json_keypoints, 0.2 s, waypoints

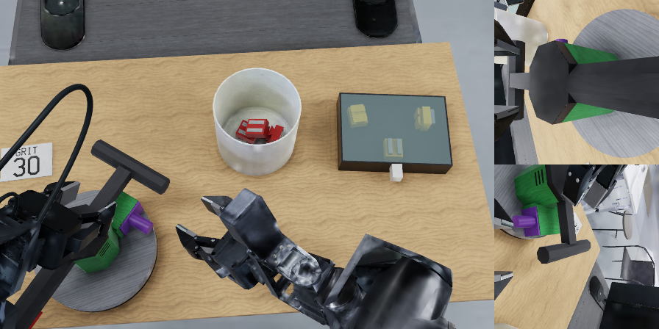R 361 35 137, 59 66 -47, 73 -68 -4, 45. L 384 174 171, 56 -39 -73, 56 83 0, 53. Camera 121 -14 895, 39 -3 -92, -7 -100 0
{"right": {"points": [290.8, -44.5, 193.2, 337.7, 56.6, 138.1, 385.0, 12.6, 135.6]}, "left": {"points": [316.3, 220.9, 258.3, 404.7, 204.8, 170.7, 363.5, 144.1, 171.0]}}

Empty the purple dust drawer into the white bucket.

{"right": {"points": [291.2, -33.2, 183.9, 334.8, 69.7, 129.5, 384.0, 27.7, 128.0]}, "left": {"points": [321.5, 217.2, 259.4, 410.2, 201.6, 172.0, 368.7, 140.8, 171.8]}}
